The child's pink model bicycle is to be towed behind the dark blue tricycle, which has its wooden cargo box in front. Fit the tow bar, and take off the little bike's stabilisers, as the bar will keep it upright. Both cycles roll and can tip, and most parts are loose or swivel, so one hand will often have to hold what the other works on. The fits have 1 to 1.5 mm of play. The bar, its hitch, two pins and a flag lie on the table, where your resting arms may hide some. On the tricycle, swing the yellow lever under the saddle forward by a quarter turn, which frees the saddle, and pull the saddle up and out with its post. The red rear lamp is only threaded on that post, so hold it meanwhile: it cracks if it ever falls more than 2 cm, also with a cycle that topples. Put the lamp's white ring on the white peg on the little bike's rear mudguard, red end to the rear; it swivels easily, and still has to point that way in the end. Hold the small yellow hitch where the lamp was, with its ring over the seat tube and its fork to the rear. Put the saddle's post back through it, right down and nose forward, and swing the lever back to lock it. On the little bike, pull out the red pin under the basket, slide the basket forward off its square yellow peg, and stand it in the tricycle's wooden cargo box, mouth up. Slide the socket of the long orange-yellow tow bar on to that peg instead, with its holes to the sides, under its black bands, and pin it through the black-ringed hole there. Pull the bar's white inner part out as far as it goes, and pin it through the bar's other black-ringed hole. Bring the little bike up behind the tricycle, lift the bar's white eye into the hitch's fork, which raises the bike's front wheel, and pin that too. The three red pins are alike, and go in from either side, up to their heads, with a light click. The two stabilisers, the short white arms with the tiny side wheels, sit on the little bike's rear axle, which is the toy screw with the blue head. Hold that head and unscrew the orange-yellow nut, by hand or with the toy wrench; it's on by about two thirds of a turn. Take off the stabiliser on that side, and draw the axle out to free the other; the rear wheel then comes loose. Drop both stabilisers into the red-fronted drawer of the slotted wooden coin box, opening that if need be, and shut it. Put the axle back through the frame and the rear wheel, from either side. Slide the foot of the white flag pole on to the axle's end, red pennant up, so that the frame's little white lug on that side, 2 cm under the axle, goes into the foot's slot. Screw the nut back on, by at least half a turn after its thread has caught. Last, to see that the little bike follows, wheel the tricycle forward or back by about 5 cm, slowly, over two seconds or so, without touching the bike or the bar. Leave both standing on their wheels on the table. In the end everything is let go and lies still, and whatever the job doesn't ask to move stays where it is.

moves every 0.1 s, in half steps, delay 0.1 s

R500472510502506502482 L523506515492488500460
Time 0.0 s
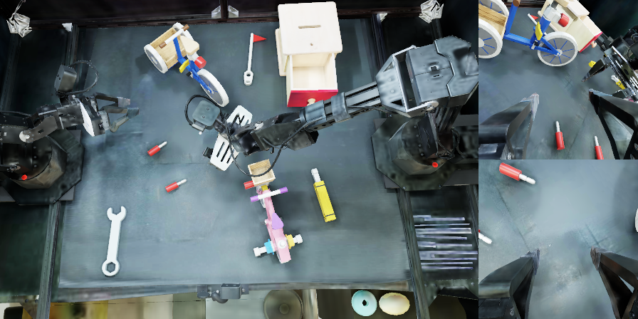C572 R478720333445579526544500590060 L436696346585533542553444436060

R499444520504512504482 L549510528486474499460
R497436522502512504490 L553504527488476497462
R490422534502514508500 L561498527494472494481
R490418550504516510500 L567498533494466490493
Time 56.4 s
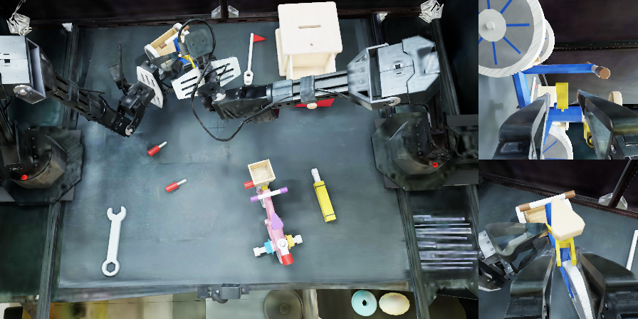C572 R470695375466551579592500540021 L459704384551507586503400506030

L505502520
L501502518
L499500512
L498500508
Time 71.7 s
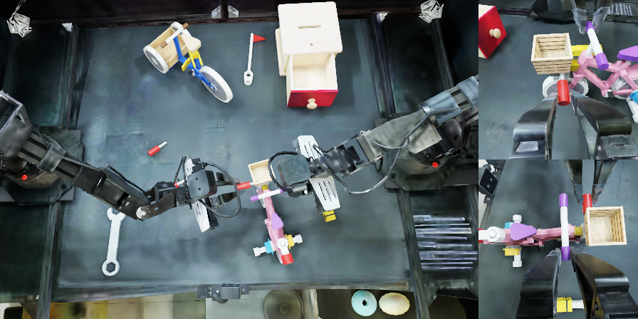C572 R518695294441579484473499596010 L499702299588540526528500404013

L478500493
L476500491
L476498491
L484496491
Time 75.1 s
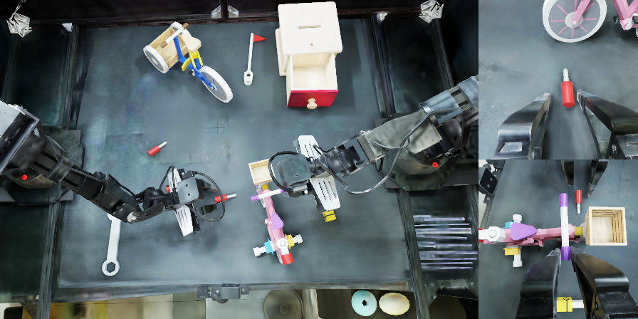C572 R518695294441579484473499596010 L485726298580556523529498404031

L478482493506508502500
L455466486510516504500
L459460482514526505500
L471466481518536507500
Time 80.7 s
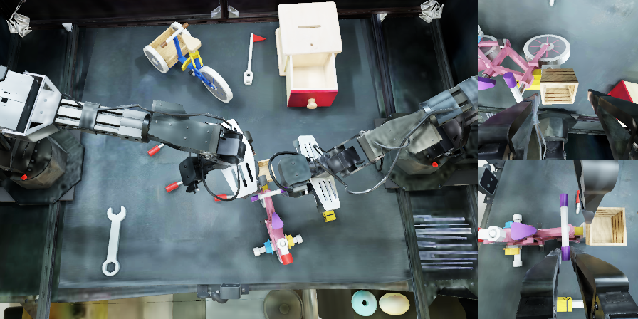C572 R518695294441579484473499596010 L506692306533594507470503595058

L500492492
L500494496
L500494500
L500496500
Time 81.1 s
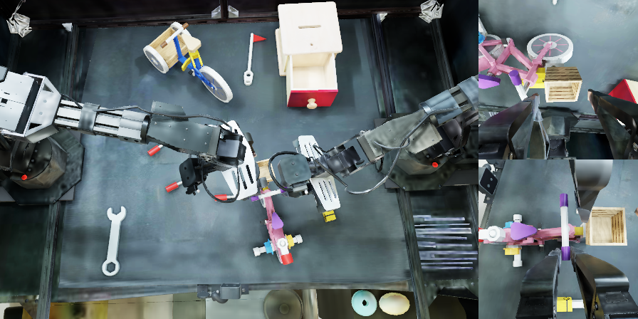C572 R518695294441579484473499596010 L506691305533594507471504596058

hold
L500496500
hold
L504506500500502498500
L508512502500504498500
L508518502500506500500
L502522502
L502528504
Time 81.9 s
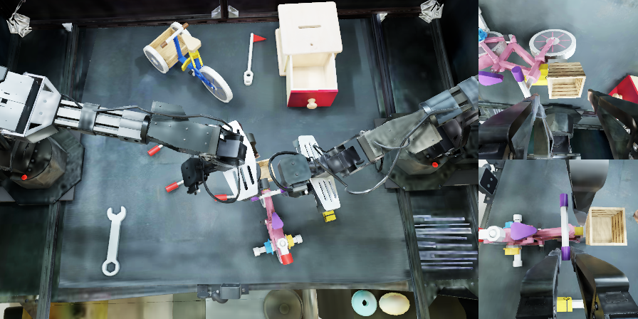C572 R518695294441579484473499596010 L508691304536593505474505596058

L504532508500502502500
L506534508
L506536510500504504500
L502534510
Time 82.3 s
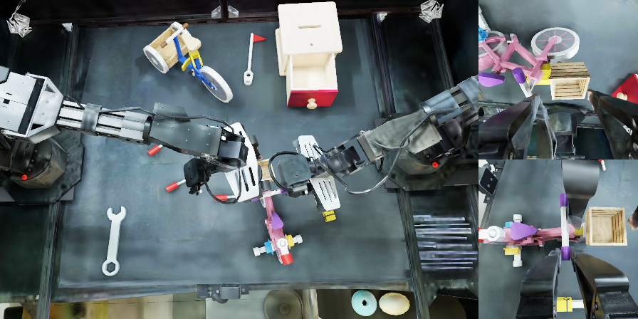C572 R518695294441579484473499596010 L509692303537593504476505597058

L497528512
L497528512502498506500
L498528510502498506500
L498528510502498506500
L496530510500498506500
L496528510500498506500
L496526510502498506500
L495528512502498506500
L496526508502498506500
L496528510500498506500
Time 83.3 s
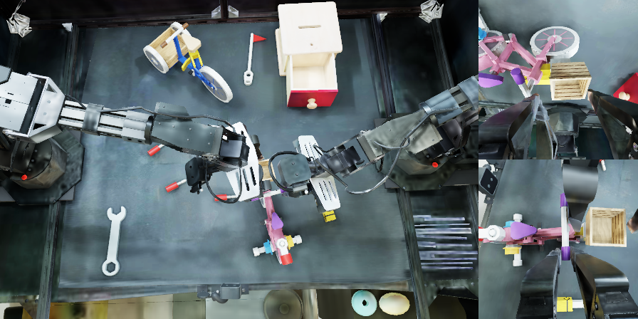C572 R518695294441579484473499596009 L510692304538592504478505597058

L496528508502498506500
L496526508502498506500
L494528510502498506500
L496526510500498506500
L494528508500498506500
L494528508502498506500
L494528508502498506460
L494528508502498506460
L494526504500498508460
R498500504 L492526494498500508474
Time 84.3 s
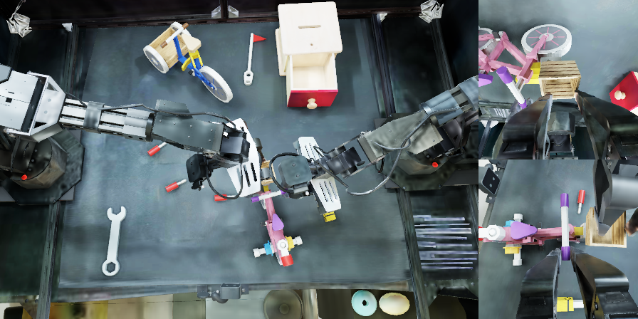C572 R519695293441579483472499596009 L510692306538592505476504597019

R498500508 L492524490500502506487
R498500504 L494512492
hold
L502496504
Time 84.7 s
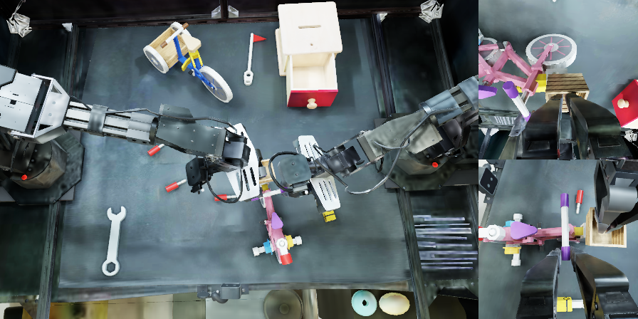C572 R518695294441579484472499596009 L509696305535594504477504597000

L502480498506494498500
L504464492510490496500
L502466500508492496500
L501476512504498496500
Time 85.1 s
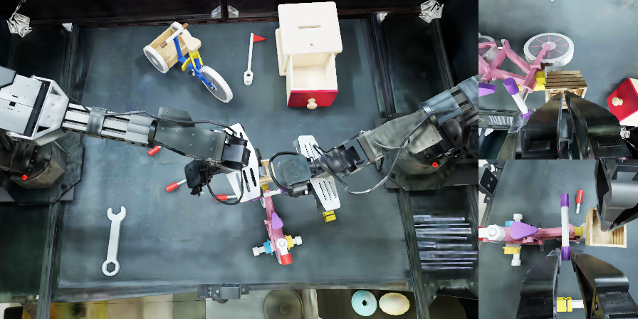C572 R518695294441579484472499596009 L509694304534594509474501596000

L501482530
L498484538
L494482542
L492480540
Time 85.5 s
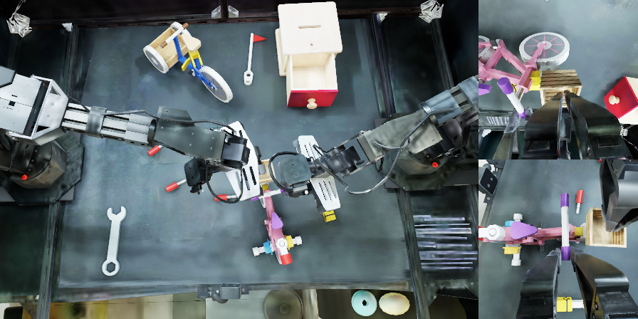C572 R518695294441579484472499596009 L508694307534594510473499596000

L492480536
L492484542
L494482544
R500500496 L496484540
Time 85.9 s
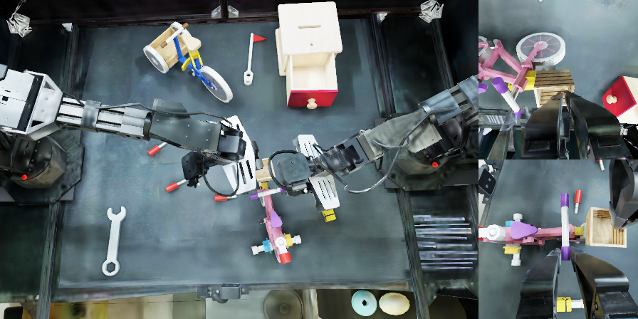C572 R518695295441579484473499596009 L507694309535593509475501597000

R502500494 L496486542
R502500496 L496486548502494498500
R500500494 L496486552504494498500
R502500494 L493486554504494498500
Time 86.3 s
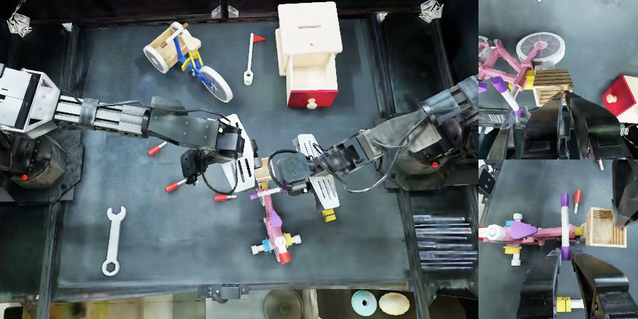C572 R518695295441579485473499596009 L507693309535593508476501597000

R502500494 L495488554502492498500
R502500494 L498490552502492498500
R500500494 L497490554504492500500
R502500496 L498490552504492500500
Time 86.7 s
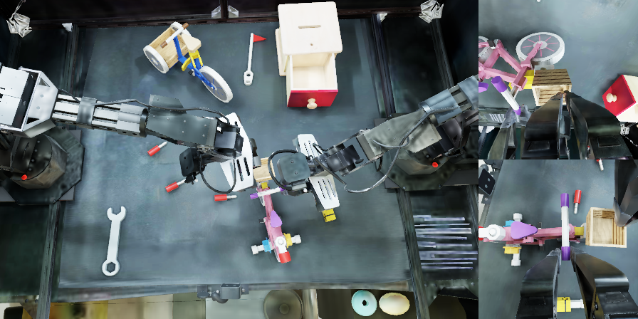C572 R518695295441579485473499596009 L506693310536593507477501597000

R500500496 L498490552504492500500
R502500496 L498490552504492500500
R502500496 L498490552504490500500
R502500496 L498490552504490500500
R500500496 L498490552504490500500
R500500496 L500492532502494500500
R502500494 L499496516500498500500
R502500496 L502498506
R502500496 L502498498500500498500
hold
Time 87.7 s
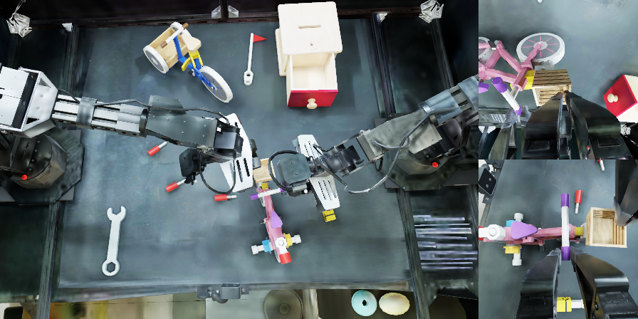C572 R518695294441579484473499596009 L506693309536593507477502597000

L502496506
R498500504 L500490506
R498500506 L498480500
R498500504 L500482496498500500540
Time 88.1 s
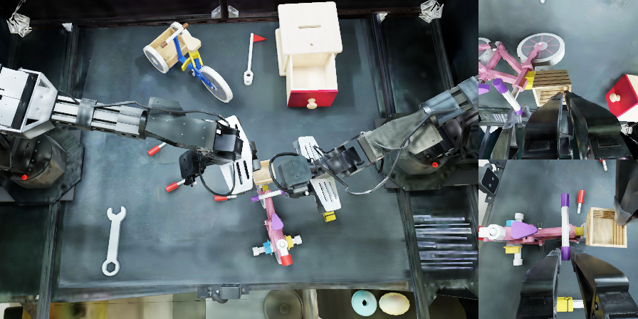C572 R519695294441579484472499596009 L506693308536593507478501598000

R498500504 L506482490496504500540
R498500504 L510482490494506498540
R498500504 L512486495494504498530
R498500504 L510490502496502498516
